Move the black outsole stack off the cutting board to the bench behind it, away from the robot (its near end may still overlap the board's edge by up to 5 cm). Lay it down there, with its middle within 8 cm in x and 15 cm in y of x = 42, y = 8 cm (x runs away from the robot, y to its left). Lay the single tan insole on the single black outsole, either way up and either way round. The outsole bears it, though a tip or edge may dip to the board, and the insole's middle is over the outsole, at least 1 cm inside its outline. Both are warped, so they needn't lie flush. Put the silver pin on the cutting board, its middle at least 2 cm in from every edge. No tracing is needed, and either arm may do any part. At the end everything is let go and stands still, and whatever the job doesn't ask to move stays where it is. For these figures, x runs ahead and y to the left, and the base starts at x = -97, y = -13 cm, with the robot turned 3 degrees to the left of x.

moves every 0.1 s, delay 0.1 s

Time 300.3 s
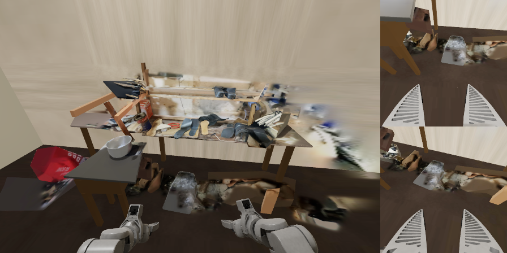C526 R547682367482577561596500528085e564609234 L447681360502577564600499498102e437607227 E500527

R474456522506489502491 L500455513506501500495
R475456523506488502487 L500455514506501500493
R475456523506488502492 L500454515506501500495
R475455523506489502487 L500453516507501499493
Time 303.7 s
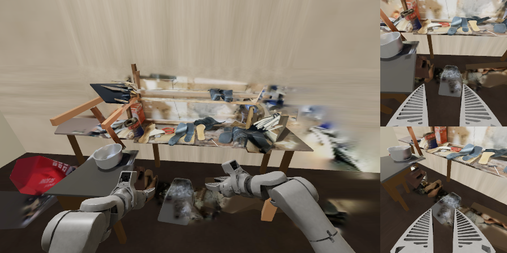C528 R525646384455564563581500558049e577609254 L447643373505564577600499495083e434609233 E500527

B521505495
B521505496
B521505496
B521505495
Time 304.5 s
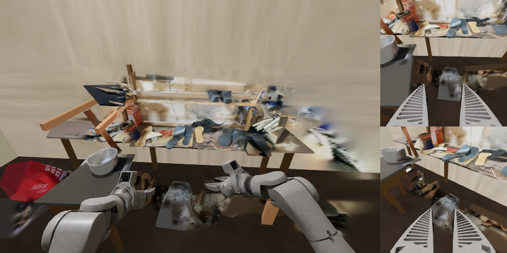C527 R524646383454564562580500559049e577609253 L446643371504564577600499496083e434609231 E500527

B520505495
B521505495
B521505495
B521505495
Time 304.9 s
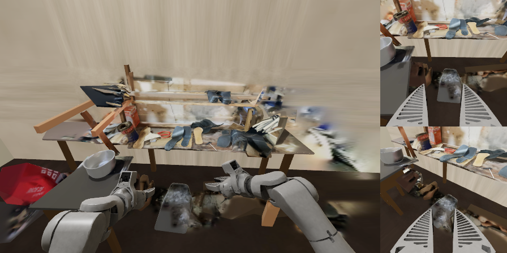C528 R526644384455564563581500559049e578607254 L448642373504564577600499495083e435607233 E500527

B521505495
B521505495
B521505495
B521505496
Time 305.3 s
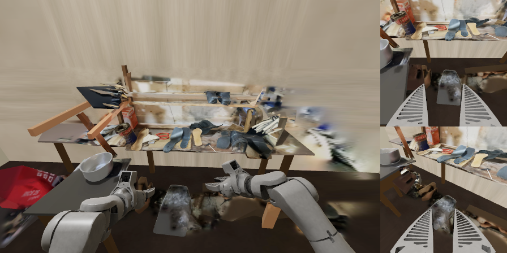C528 R522650384455564562581500559049e575613253 L444647372504564577600499495083e432613232 E500527

B521505496
B521505495
B521505495
B521505495
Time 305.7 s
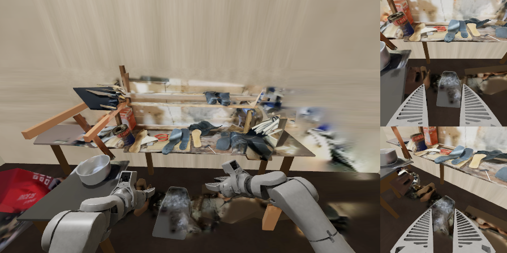C527 R523647386454564562581500559049e576610255 L446644374504564577600499495083e433609234 E500527

B521505495
B521505495
B520505495
B520505495
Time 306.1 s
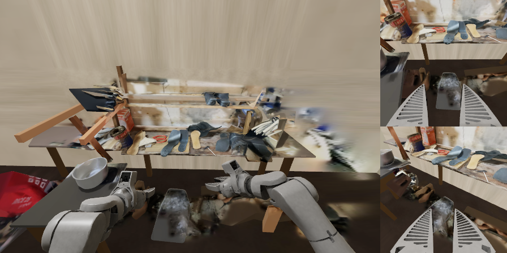C528 R525651382454564562581500559049e578614251 L447648370504564577600499495083e435614230 E500527

B520505495
B521505496
B521505496
B521505495
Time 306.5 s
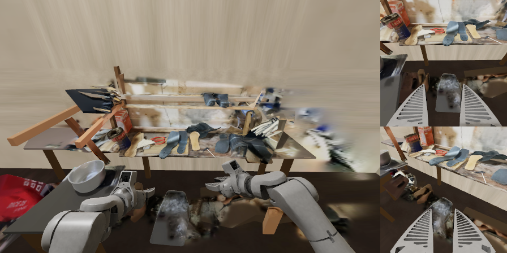C528 R527651383455564562581500559049e580614253 L450648371504564577600499495083e437613232 E500527

B521505495
B521505495
B521505495
B521505495
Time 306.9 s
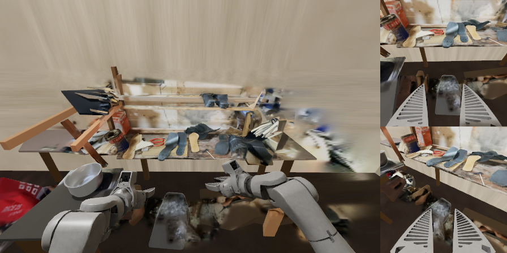C527 R524647385454564562581500559049e577610255 L446644373504564577600499495083e434610233 E500527

B521505495
B521505495
B520505495
B520505495
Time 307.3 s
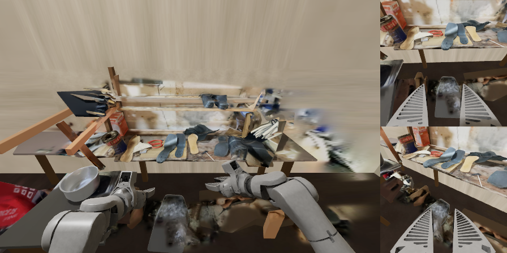C528 R523647383455564563581500559049e575610253 L445644372504564577600499495083e432610232 E500527

B520505495
B521505495
B521505495
B521505496
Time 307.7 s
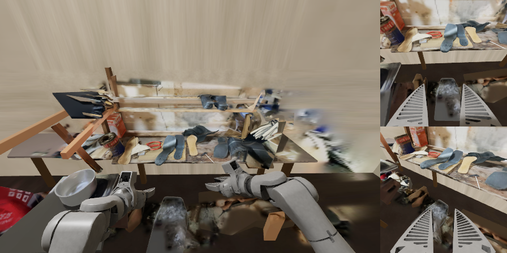C527 R527645384454564562581500559049e580608254 L449642372504564577600499495083e437608233 E500527

B521505495
B521505495
B521505495
B521505495
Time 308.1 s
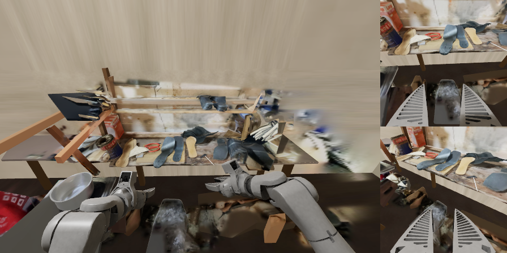C528 R526644381454564562580500559049e580607251 L449641369504564577600499496083e437607229 E500527

B521505495
B520505495
B520505496
B520505496
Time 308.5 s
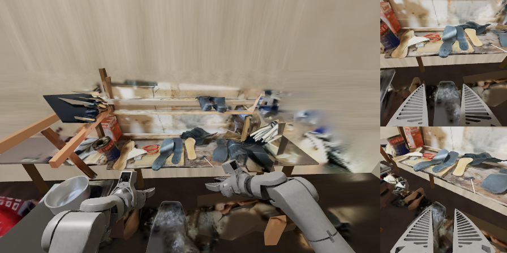C528 R529644387454564562581500559049e582606257 L451641374504564577600499496083e440606235 E500527

B520505495
B521505495
B521505495
B521505495
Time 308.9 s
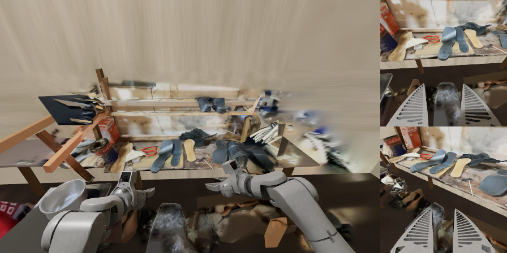C527 R526645386454564562580500560049e580607256 L448642373503564577600499496083e438607233 E500527

B521505495
B521504495
B521504495
B521504495
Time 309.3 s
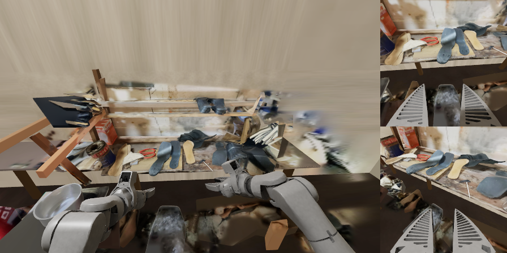C527 R524645385454564562581500559049e576608255 L446642373504564577600499495083e434607234 E500527

B521504495
B521504496
B521504495
B521504495
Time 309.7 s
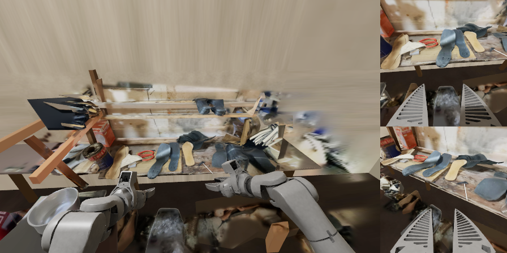C528 R528650381454564562581500559049e581613250 L450647369504564577600499495083e438613229 E500527

B521503495
B521503495
B521503495
B521503495
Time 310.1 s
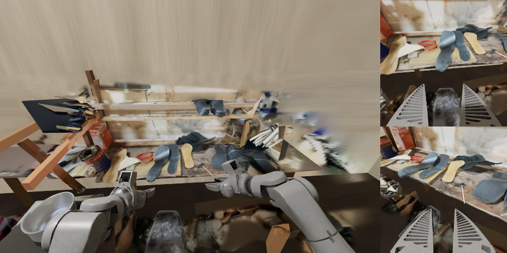C528 R525648385455564563581500559049e577611254 L448645373504564577600499495083e434611233 E500527

B521503495
B521502495
B521502495
B521502496
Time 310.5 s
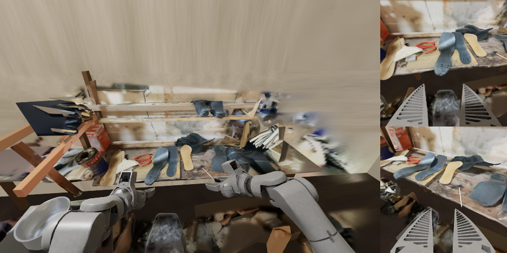C527 R525642381455564563581500558049e577604250 L447639369505564577600499494083e434604230 E500527

B521502496
B521502495
B521502495
B521502495
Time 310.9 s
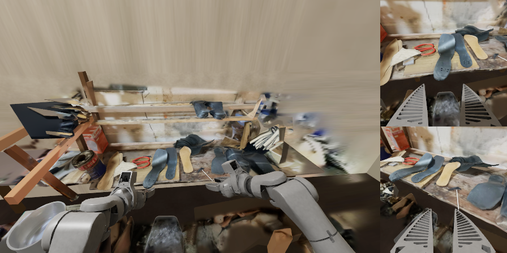C527 R523647384455564562581500559049e575610254 L445644372504564577600499495083e432610233 E500527

B521502495
B521502495
B521501495
B521501495
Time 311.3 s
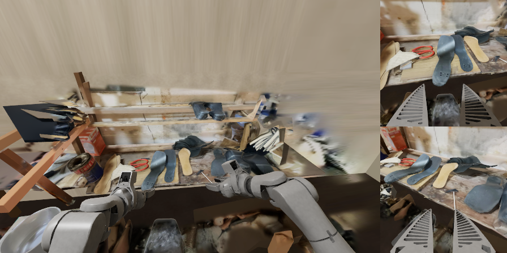C527 R525648385454564562580500559049e578610255 L447645373504564577600499496083e436610233 E500527

B522501495
B522502495
B522502495
B522502496
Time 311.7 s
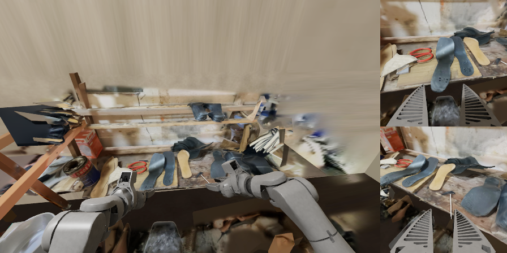C527 R523646385455564562581500559049e576609254 L445643373504564577600499495083e433609233 E500527

B521502496
B521502495
B521502495
B521501495
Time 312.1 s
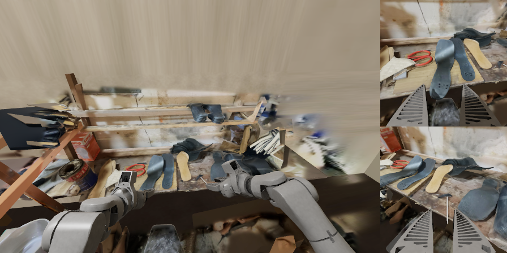C528 R525652382454564562581500559049e577614251 L447649370504564577600499495083e435614230 E500527

B517501497
B512500498
B507499499
hold
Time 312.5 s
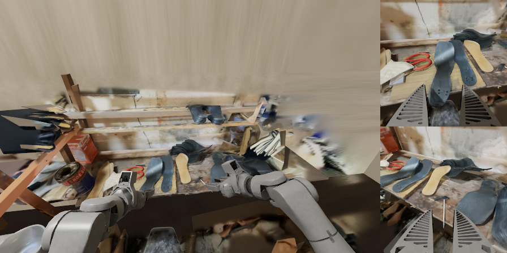C528 R521646384455564563581500558049e572609253 L443643373505564577600499494083e429609233 E500527

hold
hold
L499504505
L498507510500501500500
L498508513500502500500
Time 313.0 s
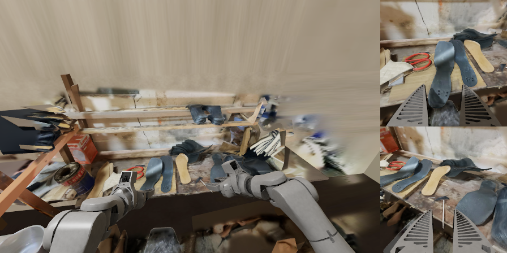C528 R521646383455564563581500558049e572609253 L443645374505564576600499494083e428609234 E500527

L498508513501503500500
L497508513
L496509513500502500500
L498506511
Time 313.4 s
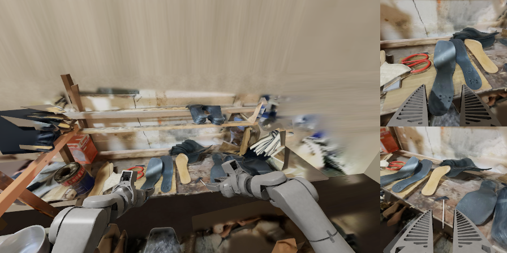C528 R521646383455564563581500558049e572609253 L442648379508564576600499490083e426609236 E500527

L499507509
L501510508
L502513508
L502513508
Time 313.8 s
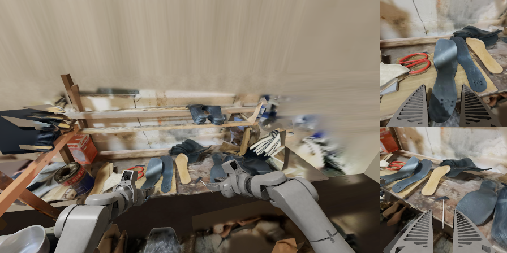C528 R521646383455564563581500558049e572609253 L441652382508564576599499490083e425608238 E500527

L501510506
L501506503
L501503501500500500460
L500502501500500500460
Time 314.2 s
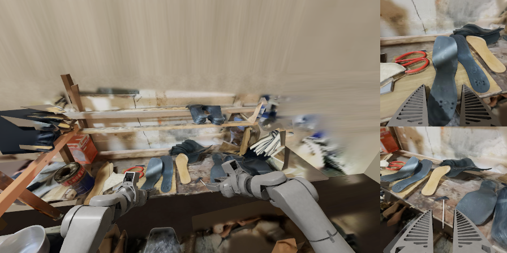C528 R521646383455564563581500558049e572609253 L442655383509564576599499490063e425609239 E500527

L500501501500500500477
L500501501500500500484
L500501501500500500484
L500501500500500500484
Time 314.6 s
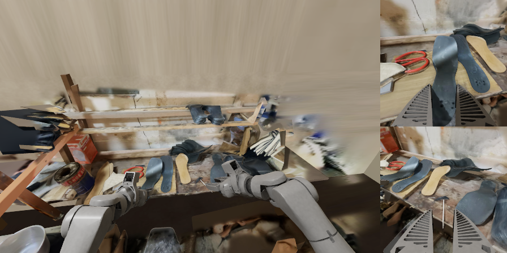C528 R521646383455564563581500558049e572609253 L442655383509564576599499490057e425609240 E500527

L500486500
L501472500
L494458516
L487454529
L489468524
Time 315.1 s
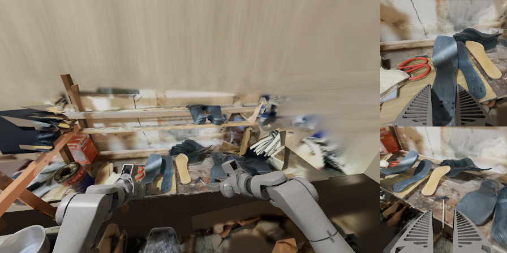C528 R521646383455564563581500558049e572609253 L440644386509565576599499490057e424608245 E500527

L497486510
hold
L498500500
L498501500
